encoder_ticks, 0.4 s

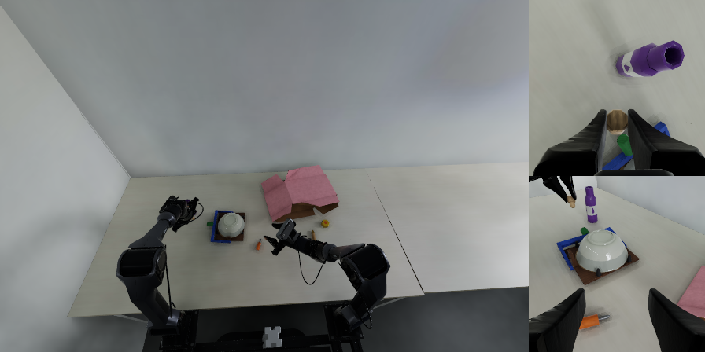R joints 26 101 -28 -39 -50 14, 318 -49 127, 54 74 -40, 81 -59 1, 60. L joints -1 104 -68 8 37 -64, 413 322 111, 37 7 -93, 80 -54 28, 20. Camera -76 10 987, 64 -4 -77, -4 -100 2
2343,3202,1724,1610,1480,2213,60,2036,3229,1273,2135,2473,1322,20

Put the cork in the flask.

2343,3202,1724,1610,1480,2213,59,1968,3189,1329,2452,2393,1172,0
